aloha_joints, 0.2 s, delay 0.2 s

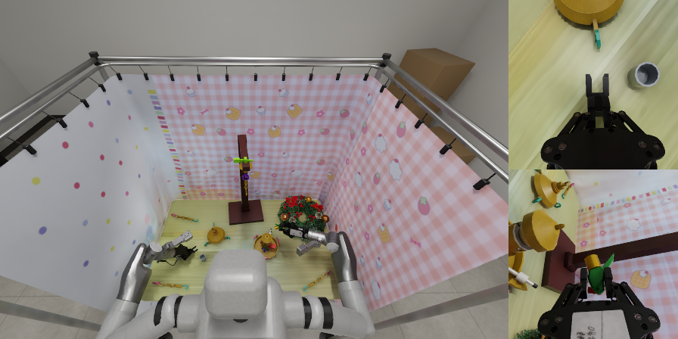R joints -3 48 3 -99 -1 -55 45, 395 -181 201, 34 93 -14, 31 3 95, 20. L joints 30 55 -22 -118 -11 41 -61, 324 315 54, 37 -43 -83, -77 -64 -1, 8. Camera -113 -31 1173, 69 0 -72, 0 -100 1
[0.525, 0.959, -0.392, -2.062, -0.198, 0.713, -1.063, 0.12, -0.055, 0.844, 0.060, -1.734, -0.024, -0.967, 0.784, 0.28]

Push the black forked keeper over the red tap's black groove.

[0.525, 0.959, -0.392, -2.062, -0.198, 0.713, -1.063, 0.00, 0.026, 0.857, -0.007, -1.758, -0.061, -0.981, 0.797, 0.11]
